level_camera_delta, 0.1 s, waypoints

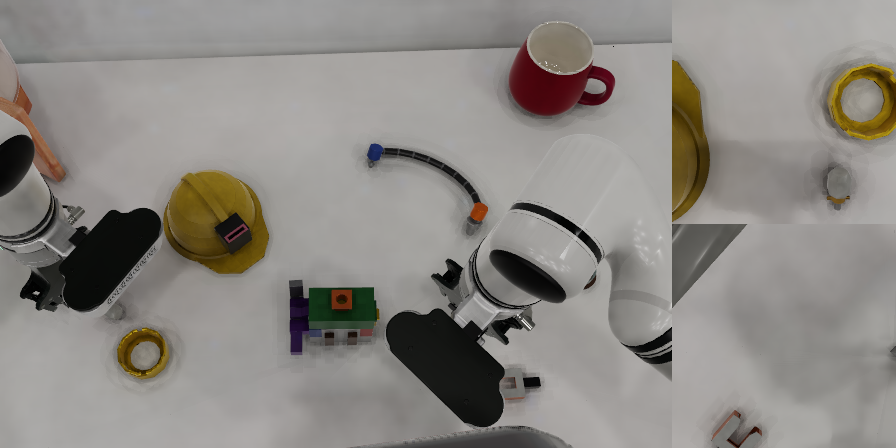R 130 693 236, 2 98 19, -72 -12 69, 18. L -275 727 276, -12 99 7, -56 0 -83, 31. Camera 775, 0 90 43, 100 0 0

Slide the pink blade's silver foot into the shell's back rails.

R506507498495509497487 L502500501501500500499
